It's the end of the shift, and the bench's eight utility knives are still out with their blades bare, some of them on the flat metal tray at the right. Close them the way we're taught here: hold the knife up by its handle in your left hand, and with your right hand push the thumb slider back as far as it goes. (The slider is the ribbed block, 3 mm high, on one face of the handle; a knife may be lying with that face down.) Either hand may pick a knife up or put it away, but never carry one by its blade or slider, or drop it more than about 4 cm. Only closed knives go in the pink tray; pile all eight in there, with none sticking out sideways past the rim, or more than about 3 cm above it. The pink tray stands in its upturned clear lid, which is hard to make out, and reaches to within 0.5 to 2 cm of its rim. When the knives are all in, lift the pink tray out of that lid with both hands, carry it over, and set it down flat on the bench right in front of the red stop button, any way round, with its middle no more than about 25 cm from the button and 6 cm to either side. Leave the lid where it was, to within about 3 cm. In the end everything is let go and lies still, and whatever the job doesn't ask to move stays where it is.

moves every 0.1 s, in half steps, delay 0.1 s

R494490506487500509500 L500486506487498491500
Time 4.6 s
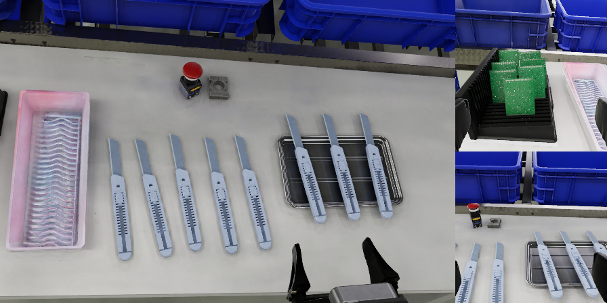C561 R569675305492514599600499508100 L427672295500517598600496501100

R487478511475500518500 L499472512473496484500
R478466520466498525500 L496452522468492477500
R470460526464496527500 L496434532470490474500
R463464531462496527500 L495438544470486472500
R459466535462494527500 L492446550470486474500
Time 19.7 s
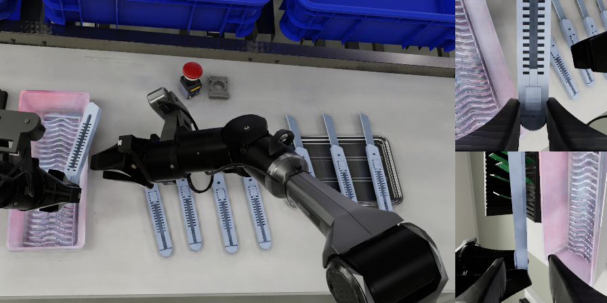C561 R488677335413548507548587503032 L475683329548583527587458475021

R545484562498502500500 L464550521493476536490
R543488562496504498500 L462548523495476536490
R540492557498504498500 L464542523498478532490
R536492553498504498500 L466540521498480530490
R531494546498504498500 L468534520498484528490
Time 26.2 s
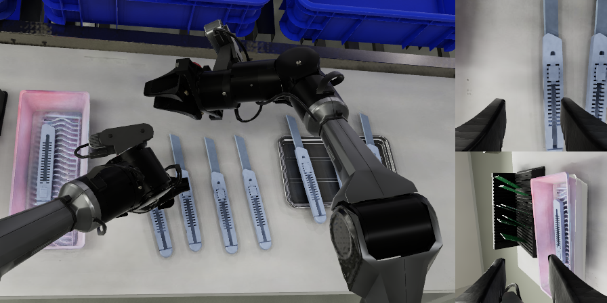C561 R502670360413548513549587499031 L501700335506597525597489521045

L519486489
L517486489502496500500
L515486489
L515486491
L515484491502498500500
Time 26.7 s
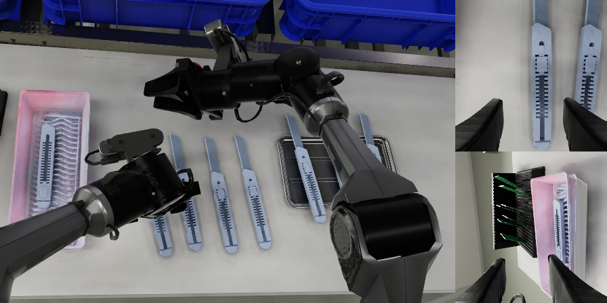C561 R502670360413548513549587499031 L505700333506597524597488523048

L513484493
L510484495
L506484496
L500486498
L498486498
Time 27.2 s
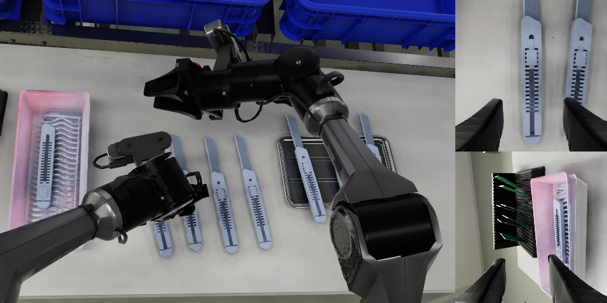C561 R502670360413548513549587499031 L508700332506597525596488523048

L498484498
L498486498
L498486500
L498488502
L498490502
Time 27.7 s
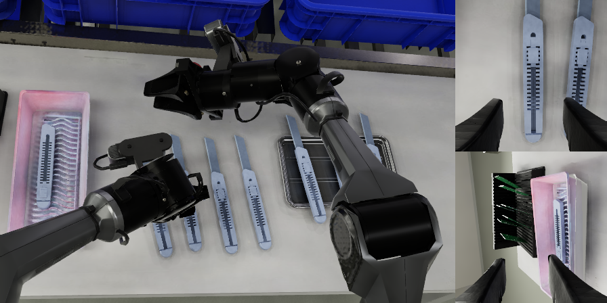C561 R502670360413548513549587499031 L508700332505597525596489524048

L500490502
L500494502
hold
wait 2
L505512486498498502500
L512526473496498504500
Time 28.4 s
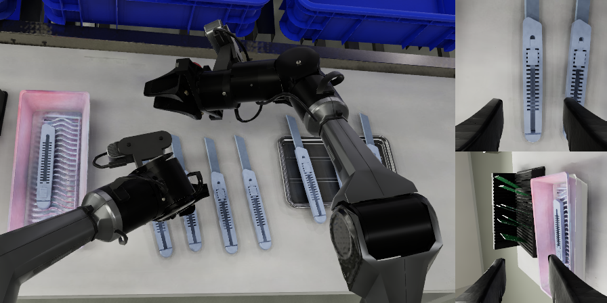C561 R502670360413548513549587499031 L508699332505597525596488524048

L517542457492500505500
L518558445489500509500
L514574443489500511494
L512580443489500511494
L507584462491500507495
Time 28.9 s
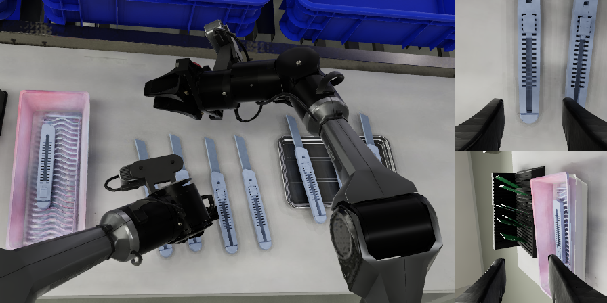C561 R502670360413548513549587499031 L512707322502598521597493524043

L504590478494500506500
L499568492
L496542494
L494522496
L494516496
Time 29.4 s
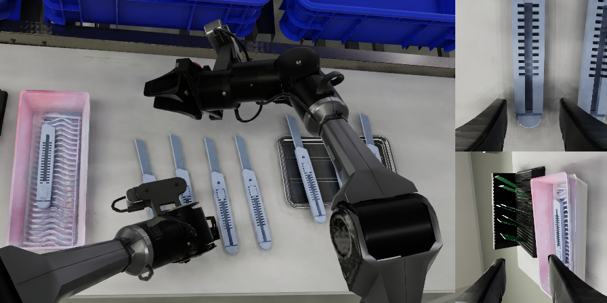C561 R502670360413548513549587499031 L514716320501598520597494524042

L494516494
L492516493
L494514496
L494510496
L496504498
hold
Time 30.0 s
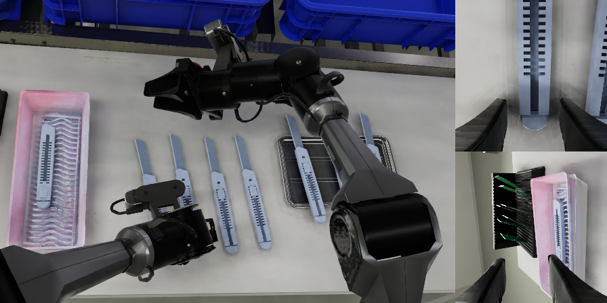C561 R502670360413548513549587499031 L513718320499598519597496524042

L500500500500500498460
L500500500500500498460
L498500500500500500473
L498500500500498500480
L498500500500498500480
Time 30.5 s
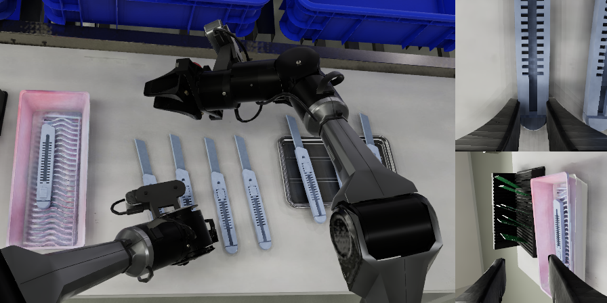C561 R502670360413548513549587499031 L513718320501598519597495524021

L498500500500500500480
hold
hold
L498470500504508496490
L498440500507516490490
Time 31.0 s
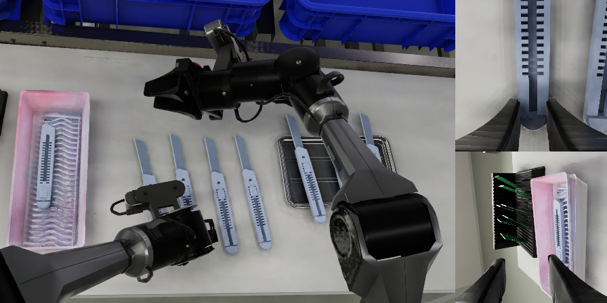C561 R502670360413548513549587499031 L512718319500598519597495524021

L504438502509516489490
L497428512507522485490
L485424517503526482490
L478426520501528482490
L468434524498528480490
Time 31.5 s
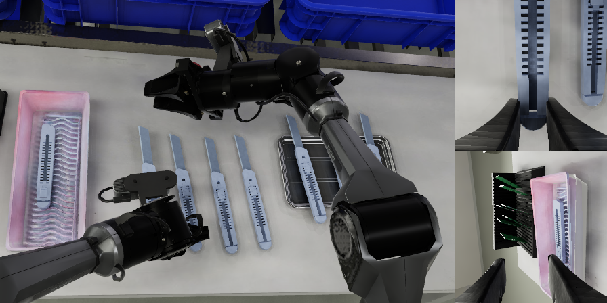C561 R502670360413548513549587499031 L509706320509598520599489512021

L460444527496528480490
L454446529498528476490
L454444531502530474490
L468452528504524474490
L470448530510524473490
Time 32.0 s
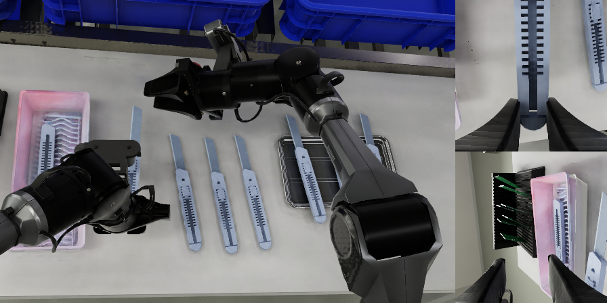C561 R502670360413548513549587499031 L497695324522597513597478495021

L467444532514524471490
L474446530516520473490
R485490493504498500500 L475442534520518473490
R473480490506496502500 L477444532522516474490
R467474485508494503500 L479448535524514474490
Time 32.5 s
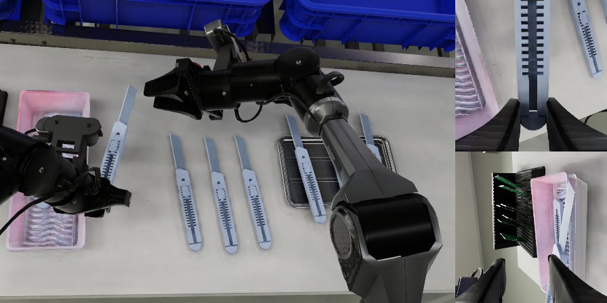C561 R502670359413548512548587499031 L486685326538591514591465478021

R471476490508496503500 L494460530520510479490
R474474494510498503500 L500464530519506481490
R476474498510498503500 L502466528519502483490
R478474500510500503500 L500466530519502483490
R480474500510500503500 L502468530517500485490
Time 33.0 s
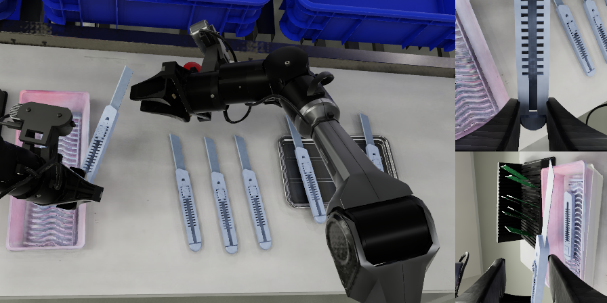C561 R497668356412547510548588503031 L481679327545587519587462468021

R482476503510500503500 L504470528515500485490
R482476503510500503500 L506472529513498485490
R484478503510500503500 L506472529513498485490
R484478503510500503500 L506472529513498485490
R486478503510502503500 L508474529513498487490
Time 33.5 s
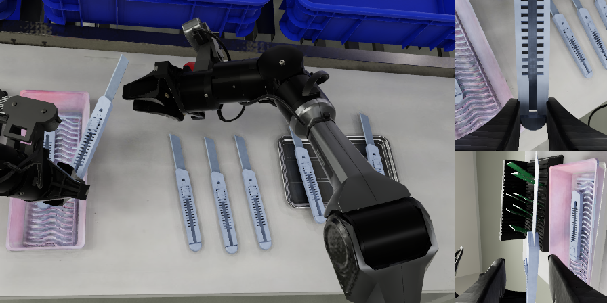C561 R495666355412546509547588505031 L478676328549584523584461463021

R488480505510502503500 L512480527511496487490
R491482507508502503500 L514482525509494489490
R493486508508502503500 L516484525507494488490
R493488508506502502500 L516484525505494488490
R493488508506502502500 L516484525505494488490
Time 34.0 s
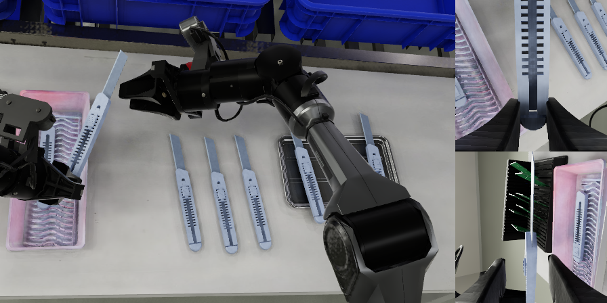C561 R494665355412546510546588506031 L477675328550583524583461461021

R496490506 L516484525505494488490
R498492504 L514486523505494490490
R498494502 L509492519504496494490
L505498510
L502500504
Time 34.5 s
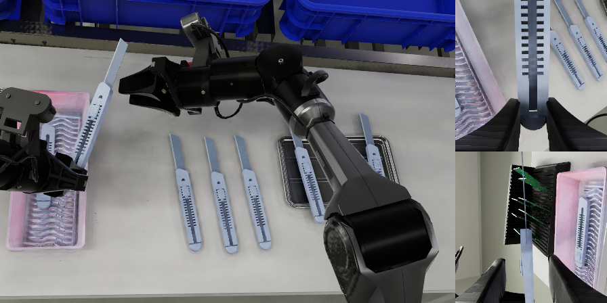C561 R493663356411545512546589508031 L479673331553580528583459462021

hold
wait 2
R477518508500498498500
R455536515
R455542515
R448550518
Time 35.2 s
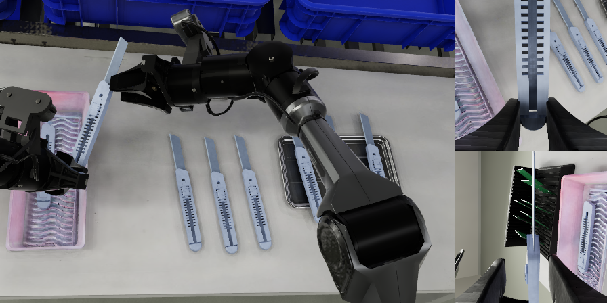C561 R488666357411545511546588510031 L479673331553580528583458462021

R442546522
R466534519
R497526510
R516520499
R528518498
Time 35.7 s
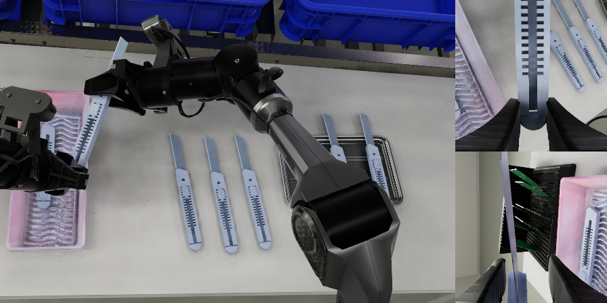C561 R481672359411545511546588510031 L479673331553580528583458462021

R516518471
R502518444
R492524425
R483530414 L498498504
R479532410498494498500 L498498504
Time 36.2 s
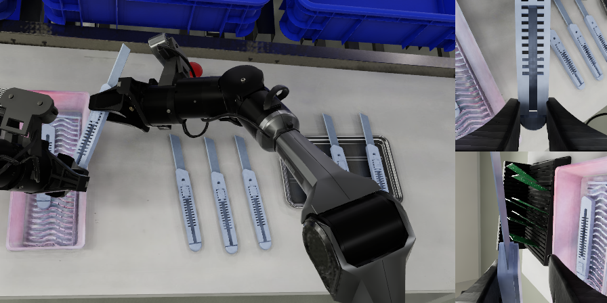C561 R482674351412544514546589508031 L479673331553580527582459461021

R477534406498492498500 L500498504
R477534404498492498500 L500498504
R477534402498492498500 L500498504
R485528429498492498500 L500498504
R492520453498492498500
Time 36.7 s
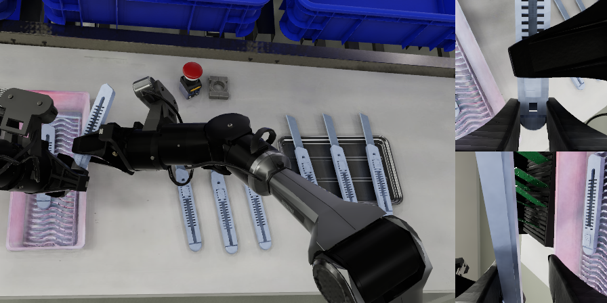C561 R478678336412544515546589508031 L479673331553580527583458462021

R498514474498490498500
R498514476498488498500
R498512476496488498500
R498510478496488498500
R498500476496488498500
R498488476496488498500
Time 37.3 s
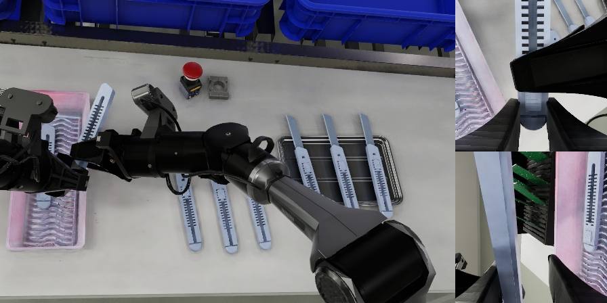C561 R478678336412544517546589507031 L479673331553580527583458462021

R515478467498486498500
R531472460498486498500
R542474473498488498500 L501504492
R550486496496490498500 L501506490
R555492518494492496500 L494522494493494510490
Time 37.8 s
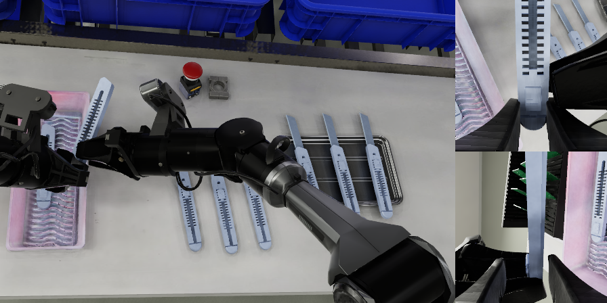C561 R483670335411543515545589510031 L479672333553580529583459462021

R556490532494492498500 L486538499491486517490
R549484546494494498500 L480558504488478525490
R542486553494496498500 L475570510490472531490
R540494555492500497500 L473570512490470531490
R540500555492500497500 L473566512492472531490
